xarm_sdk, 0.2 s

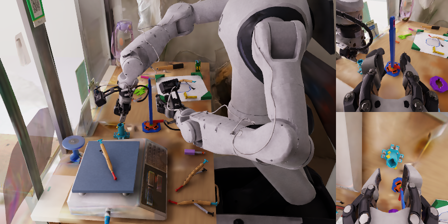R 508 66 113, 24 10 -97, 36 -93 0, 43. L 337 66 210, 57 -82 -9, -82 -57 0, 29. Camera 245 1013 825, 6 -81 -58, -100 -7 0
right.set_servo_cartesian([507.8, 65.8, 113.1, -179.8, -15.1, 20.9])
right.set_gripper_position(307)
left.set_servo_cartesian([336.5, 66.1, 209.7, 179.2, -85.0, -54.6])
left.set_gripper_position(204)

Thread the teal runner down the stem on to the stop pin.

right.set_servo_cartesian([509.2, 65.7, 104.1, -179.8, -15.2, 20.9])
right.set_gripper_position(313)
left.set_servo_cartesian([336.7, 66.0, 209.6, 179.0, -85.0, -54.4])
left.set_gripper_position(207)
